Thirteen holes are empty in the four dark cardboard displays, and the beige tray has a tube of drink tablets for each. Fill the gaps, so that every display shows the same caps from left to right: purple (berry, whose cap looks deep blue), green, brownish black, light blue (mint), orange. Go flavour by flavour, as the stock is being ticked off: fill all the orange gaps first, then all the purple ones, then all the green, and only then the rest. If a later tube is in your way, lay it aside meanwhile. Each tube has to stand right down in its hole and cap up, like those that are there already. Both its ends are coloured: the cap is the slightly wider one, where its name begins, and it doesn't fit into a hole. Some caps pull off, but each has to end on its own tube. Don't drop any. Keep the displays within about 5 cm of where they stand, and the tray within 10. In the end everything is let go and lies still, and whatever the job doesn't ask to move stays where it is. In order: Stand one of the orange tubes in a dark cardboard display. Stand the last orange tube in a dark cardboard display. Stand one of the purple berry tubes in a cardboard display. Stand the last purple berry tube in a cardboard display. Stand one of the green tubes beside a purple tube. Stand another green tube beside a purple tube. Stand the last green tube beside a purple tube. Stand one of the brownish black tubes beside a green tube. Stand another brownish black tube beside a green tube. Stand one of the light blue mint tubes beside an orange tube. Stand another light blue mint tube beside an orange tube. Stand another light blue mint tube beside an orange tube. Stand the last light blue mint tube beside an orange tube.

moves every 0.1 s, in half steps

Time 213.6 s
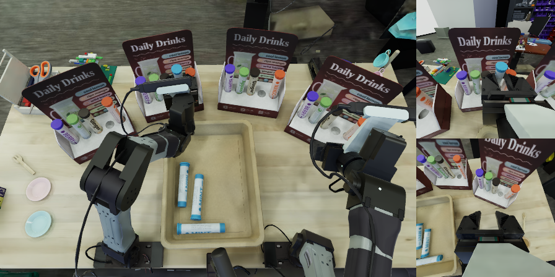C565 R586668319508570571599501487049 L474670387484508598599501516026

L498516499
L498518499495500501490
L500520500
L500522500
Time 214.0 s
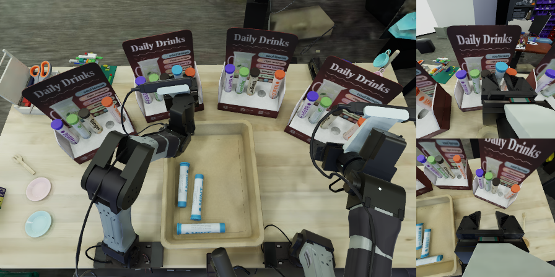C565 R586668319509570571599501487049 L474672387484509598599501516026

L500526500494500503490
L500528500494500503490
L500526500494500503490
L500522500
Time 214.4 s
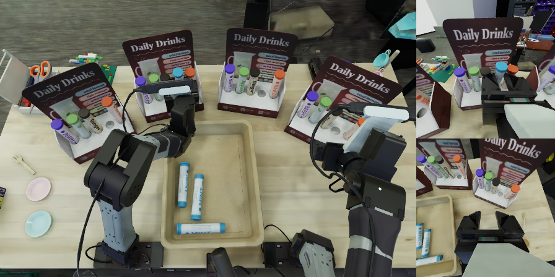C565 R586668319509570571599501487049 L474675387484511598599503516026

L500520500
L499520502495500501490
L499518502
L499518502
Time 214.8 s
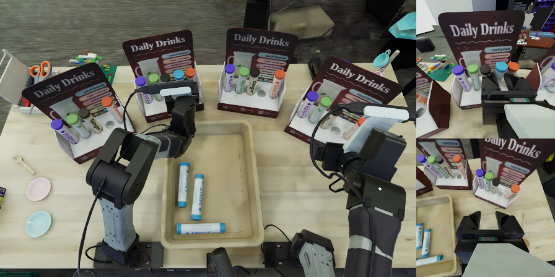C565 R586668319509570571599501487049 L474678387484513598599504515026

L500516500496498502490
L502512501
L502504501
hold
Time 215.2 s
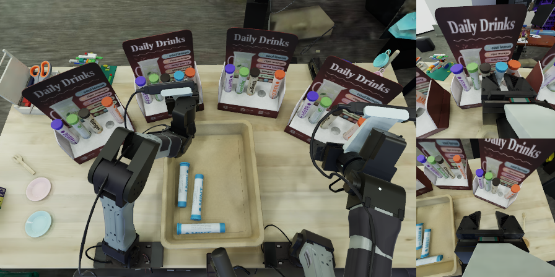C565 R586668319509570571599501487049 L474680387484514598599505515026

hold
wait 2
L499502497498498499514
L499502497498498499514
L499504497498500499511
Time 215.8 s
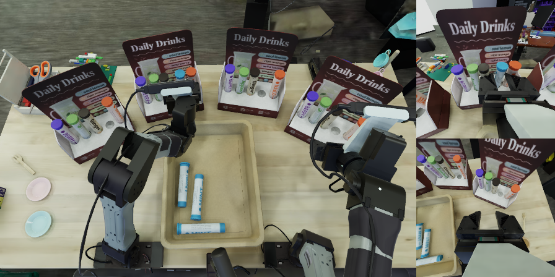C565 R586668319509570571599501487049 L474679388484513598599504516038

L500506496
L500506496
L502508497
R488502500495500501485 L499502481
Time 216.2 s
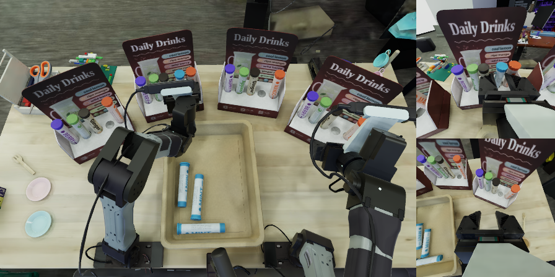C565 R586668319509570571599501487046 L474679388484513598599504516038

R478504499491500504485 L499498469497498501500
R451508497481496510492 L498498455
R428506493473494515500 L501488450501498498500
R441498491476496514500 L504482461
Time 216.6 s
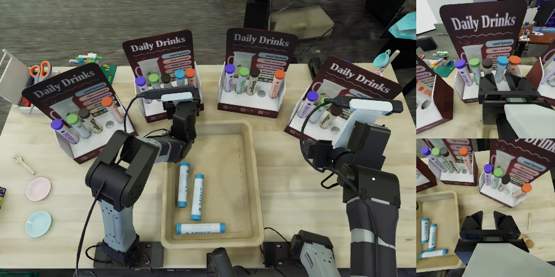C565 R577670320501576565600504493035 L474681382483515597598506517038

R440500484474498513500 L505480459505500496512
R434506478470498515500 L506478453506500497512
R424506479468496516500 L506478446506500497506
R419506476466496515500 L501474450505500496500
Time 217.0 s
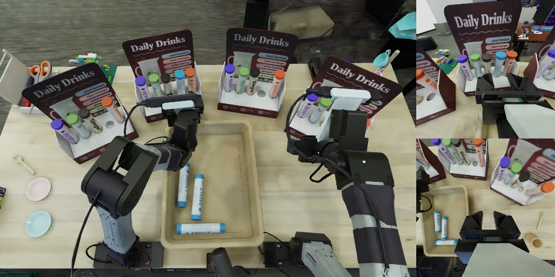C565 R565671320493584554599510498035 L475681375483516597599507516049

R419506472466498515500 L494474455502500497500
R418506471464498514500 L486476457499500497500
R419506469463500511500 L472480456492500498500
R419504469463502511500 L461486452485502498500
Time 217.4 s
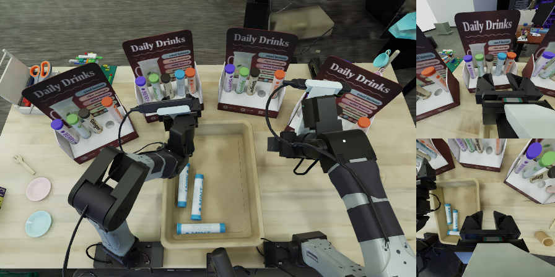C565 R551672318484590540599516502035 L473676370483516597599505516049

R418504466464502509500 L450490450480504498500
R448502470473504507500 L463500465482506499500
R446502469473504507500 L452512463478504499500
R437500466471502506500 L447522456472506500500
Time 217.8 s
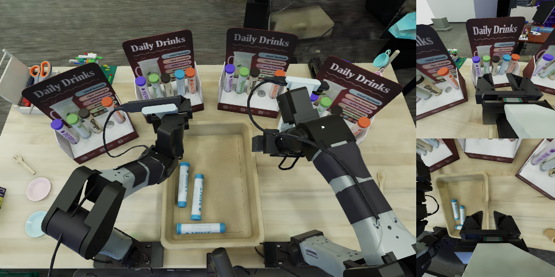C565 R541673316481594529598519500035 L466672364484521596599504515049

R418500466467498509500 L435520444468508500500
R438500471473498507500 L452514456475506499500
R443502467471502506500 L455518453473506498500
R436500463471502506500 L455530446468508500500
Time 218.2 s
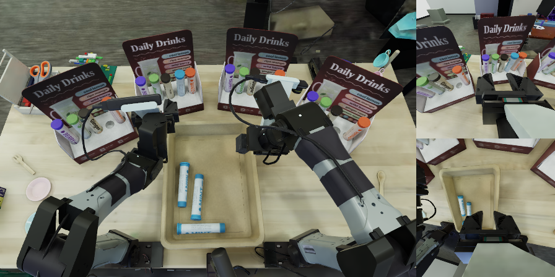C565 R529673314477596518597523501035 L457669359485529594599503515049

R416500461468498507500 L438530436464508498500
R439500465474498506500 L452524447471506497500
R444502465473500503500 L460528442471508497500
R440502463471502502500 L463536437467510497500
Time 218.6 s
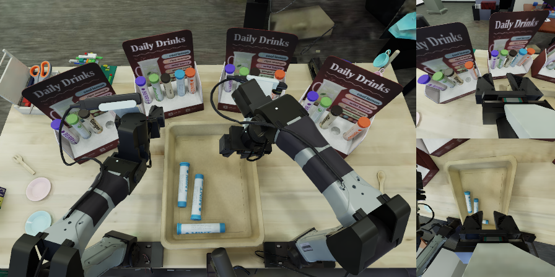C565 R518674312474596508597526501035 L448668352486539591599502515049

R423502462468498503500 L447528428465508496500
R440502463473498503500 L461522440473506498500
R446506462473500503500 L469518438473508498500
R442508460471502502500 L468516435471510497500
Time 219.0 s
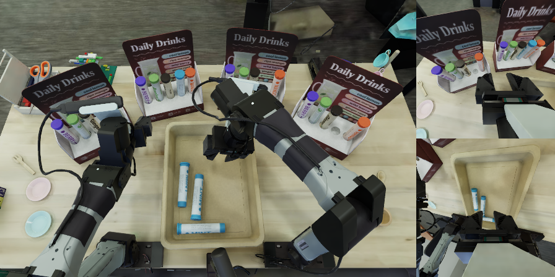C565 R507675310471596499596529500035 L439669343486550586599502515049

R426510460468500503500 L452504426472508496500
R440508463473498503500 L469494443480508498500
R448514466474500501500 L479496440479510497500
R455514470477502500500 L481504436477510496500
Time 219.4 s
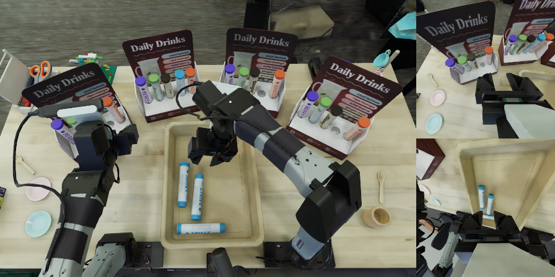C565 R497678307469595490595531499035 L431668335486557581599501517049

R452516472479500500500 L475504432478508494500
R460516473480500498500 L482500443482508494500
R470518480484500500500 L496500451484510495500
R479516488488502500500 L502502457486510496500
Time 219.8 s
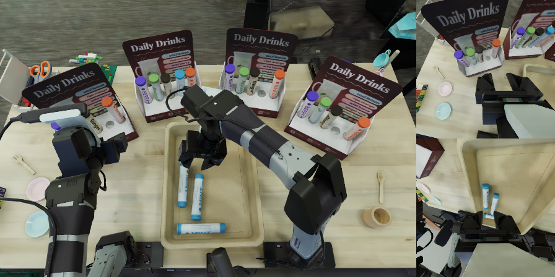C565 R490681306469594485595531498035 L425667327486564576598501518049

R483518490489502498500 L500500461488508497500
R485518489489500498500 L499496465492508498500
R487520486490500497500 L500494472494508499500
R490516485490500497500 L503494479497508498500
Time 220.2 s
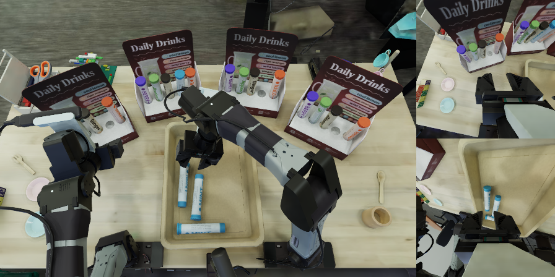C565 R488684307468593485595532497035 L423668323486567573598501518049

R493516484490500497500 L505492480497508498500
R497520485489500496500 L505492480497506498500
R499524486489500496500 L501490478497506498500
R500524484490500494500 L502490480498506499500
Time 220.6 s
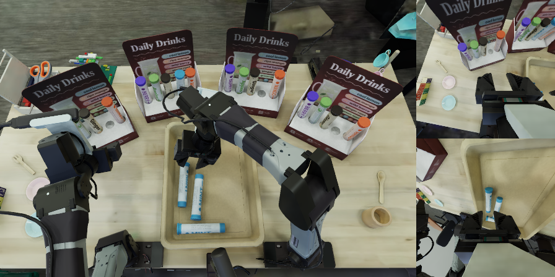C565 R487685308467593485594533498035 L422667320487569571598500518049

R504522481490500494500 L505490487
R505518480488500493500 L509492492499506497500
R506516478488500493500 L510492494501506498500
R506514478488500493500 L509492496
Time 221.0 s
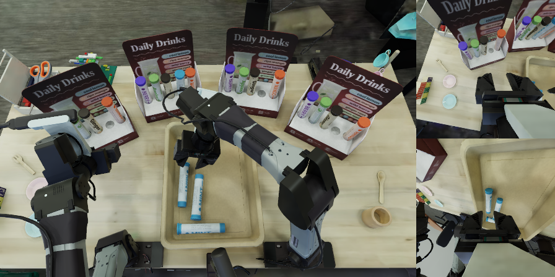C565 R486686308467593485594533497035 L422667319488570571599500517049

R506512478490500494500 L506492497
R506512478490498494500 L506492497
R508510479490498494500 L504494498
R508508482491500495500 L503496499
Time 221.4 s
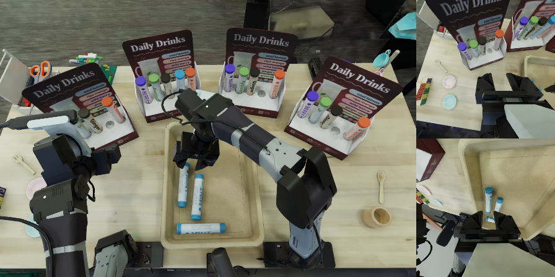C565 R486687307468593483595532497035 L423666319489569571599500515049

R507502488493500496500
R504498493
R502498497
hold
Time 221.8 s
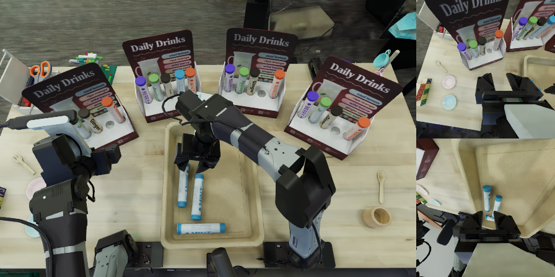C565 R487687305469593480595530496035 L423666319489569571599500515049

R498498503
R498496503
R498498503
R498498503
R498496503
R498496503
R498498503
R498498503
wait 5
R496512502
R491524504
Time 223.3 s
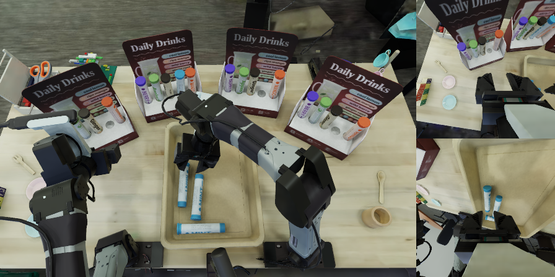C565 R487687306469593481595531496035 L423666319489569571599500515049

R483552506
R477570508
R480568502
R483562502
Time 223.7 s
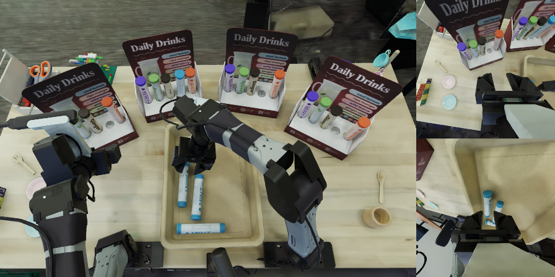C565 R484696306470593480595530497035 L423666319489569571599500515049

R482550503501500503500
R485544503
R488540500
R492536498
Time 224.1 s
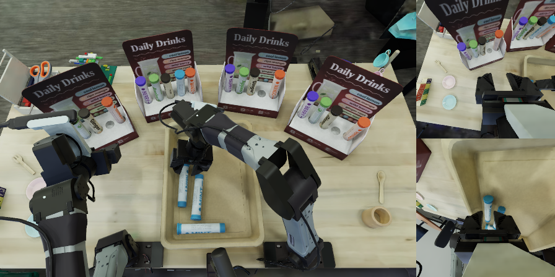C565 R482702307469593480595531497035 L423666319489569571599500515049

R493530496
R494530494
R497530494
R498530492
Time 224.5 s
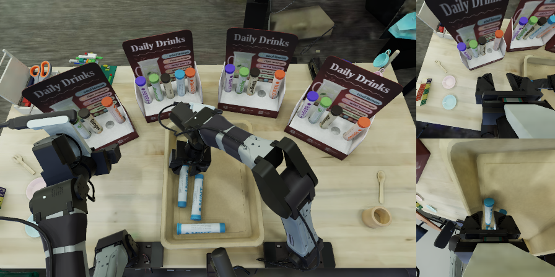C565 R480704308468593481595532498035 L423666319489569571599500515049

R498530492
R501524491
R502520492
R503516490
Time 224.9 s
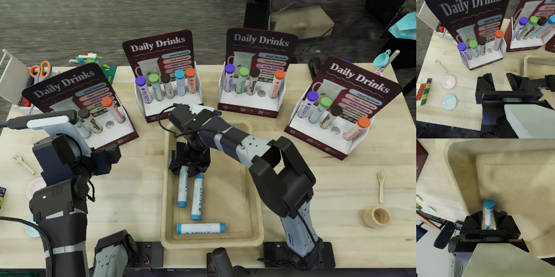C565 R480706308468593481595532498035 L423666319489569571599500515049

R505514491
R506514490
R506512490
R505510491
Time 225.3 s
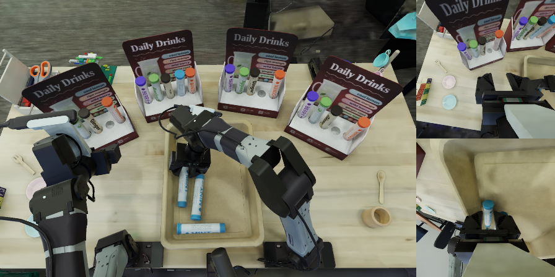C565 R480707307468593480595532497035 L423666319489569571599500515049

R501506494
R501504498
hold
hold
hold
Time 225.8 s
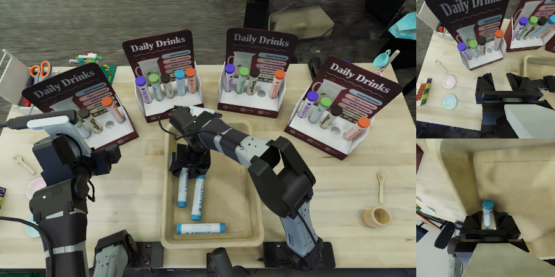C565 R480708307468593480595532497035 L423666319489569571599500515049

R503500499499500497475
R503500499499500497475
R502500501501500498484
R501500503501498498484
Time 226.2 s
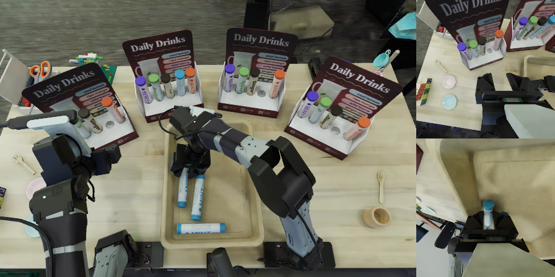C565 R480708307468593480595532497026 L423666319489569571599500515049

R501500503501498498484
R499466509503498502490
R498432515508498507490
R509400521511504504490
